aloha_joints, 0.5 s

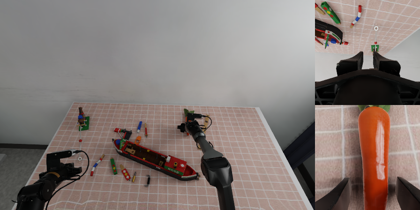R joints 12 143 -119 -17 37 27, 614 -212 17, 57 -5 -82, -8 -100 1, 52. L joints 15 51 -41 -6 41 6, 254 344 216, 68 12 -72, -18 98 0, 20. Camera -43 -37 890, 70 2 -71, 3 -100 0
[0.264, 0.886, -0.716, -0.099, 0.711, 0.098, 0.20, 0.210, 2.501, -2.081, -0.304, 0.642, 0.470, 0.52]

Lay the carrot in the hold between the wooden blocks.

[0.264, 0.886, -0.716, -0.099, 0.711, 0.098, 0.21, 0.207, 2.501, -2.081, -0.304, 0.639, 0.470, 0.00]
